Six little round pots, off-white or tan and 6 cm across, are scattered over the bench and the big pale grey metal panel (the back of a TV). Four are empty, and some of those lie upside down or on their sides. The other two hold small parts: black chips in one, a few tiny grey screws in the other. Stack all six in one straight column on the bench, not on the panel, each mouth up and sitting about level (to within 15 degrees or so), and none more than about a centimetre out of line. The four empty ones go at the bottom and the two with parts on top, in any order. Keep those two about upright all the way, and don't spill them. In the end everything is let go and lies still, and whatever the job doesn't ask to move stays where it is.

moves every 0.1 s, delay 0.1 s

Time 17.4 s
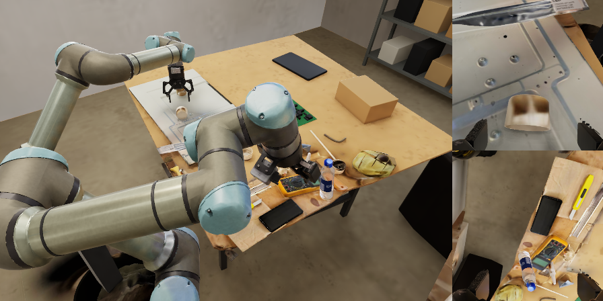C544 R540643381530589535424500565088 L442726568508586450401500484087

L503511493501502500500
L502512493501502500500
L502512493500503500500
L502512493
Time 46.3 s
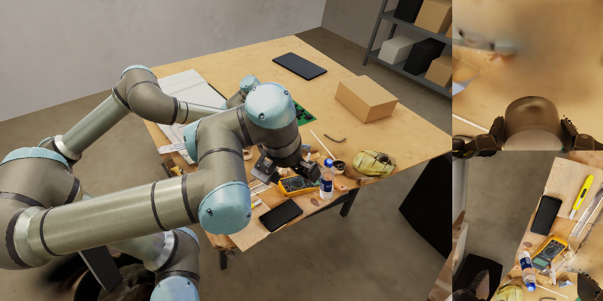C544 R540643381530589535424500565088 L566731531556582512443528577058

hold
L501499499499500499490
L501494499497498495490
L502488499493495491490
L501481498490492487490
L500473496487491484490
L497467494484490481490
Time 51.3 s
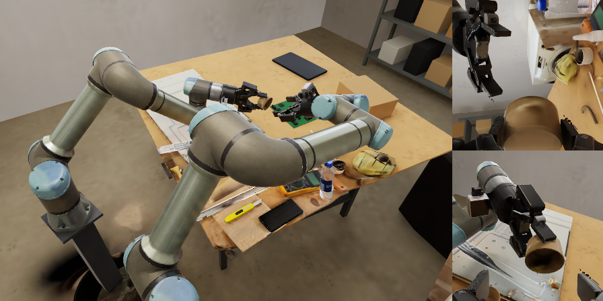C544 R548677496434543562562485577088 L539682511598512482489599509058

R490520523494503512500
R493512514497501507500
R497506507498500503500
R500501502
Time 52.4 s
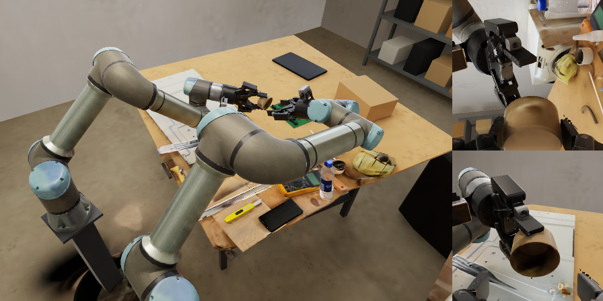C544 R545684505430538561565500576088 L539682511598512482489599509058

R489499510
R489498510
R489499510
R489499510
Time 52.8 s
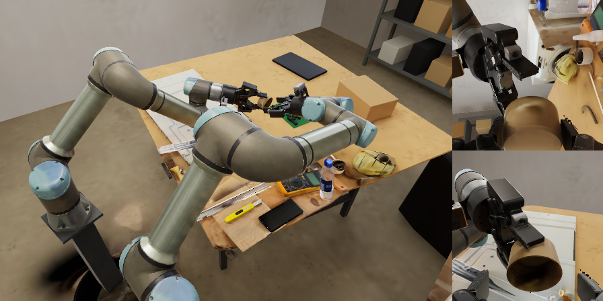C544 R541684508430538561565500576088 L539682511598512482489599509058

R489499510
R493500507
R496501504501500500460
R498501502501500500460
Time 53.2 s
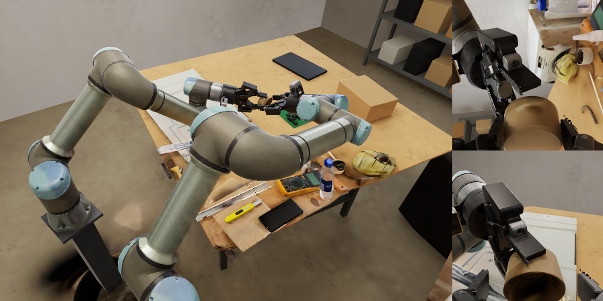C544 R538683511430538561565500576087 L539682511598512482489599509058

R498500501501500500460
R498499500500500500460
R499499500500500500460
R499500500500500500460
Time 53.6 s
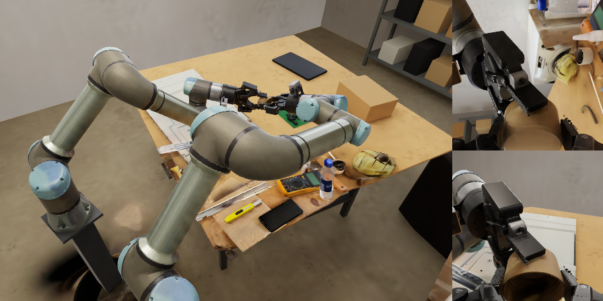C544 R538683512430537561565499576058 L539682511598512482489599509058

R499500500500500500460 L500500501500500500529
R498500500 L500500501500500500529
R498499500 L500500501500500500529
R499499500 L500501500500500500523
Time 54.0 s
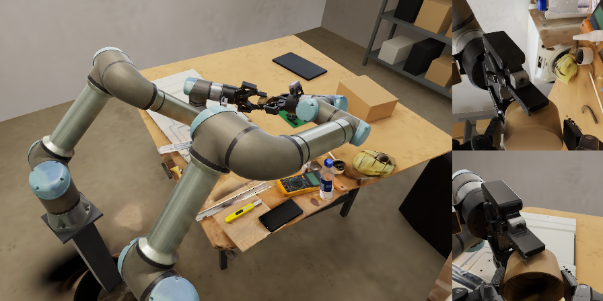C544 R538684512430537561565499576058 L539682511598512482489599509070

R503499498 L497500503500500500511
R505500495 L494499505
R508501493 L492499507
R508498493 L492495506
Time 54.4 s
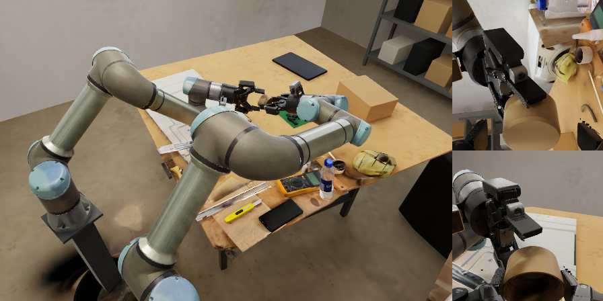C544 R538683511430537561565499576058 L538682512598512482490599509087

R507494494 L493491506
R507491494 L493488506
R508490494 L493489506
R508490493 L492488506
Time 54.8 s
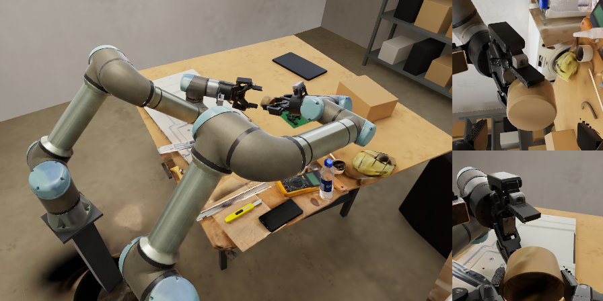C544 R541682509430537561565499576058 L535679515598512482489599509087

R508490494 L492489506
R505493496 L495492504
R503496498 L498497501
hold
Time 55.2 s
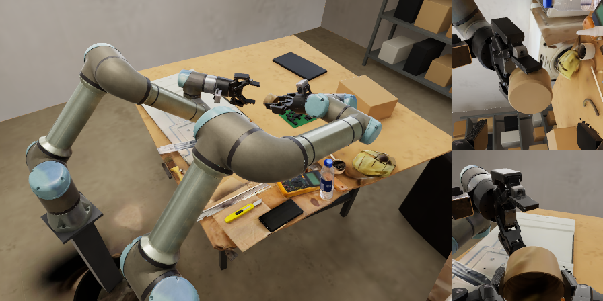C544 R543680507430537561565499576058 L533676516598512482489599509087

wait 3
L479481522
L435448560
L413433574
L440454548
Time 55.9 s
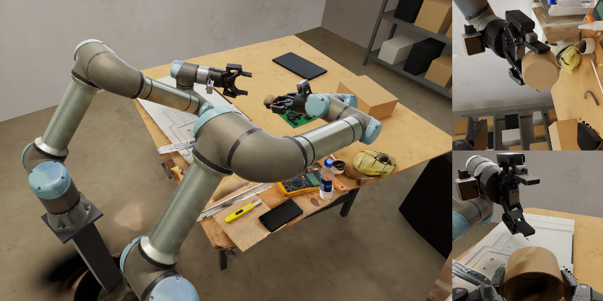C544 R543679507430537561565499576058 L521666528598512482489599509087

L481485513
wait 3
R498502500500499499490
R491507499500496494490
R482515497501492488490
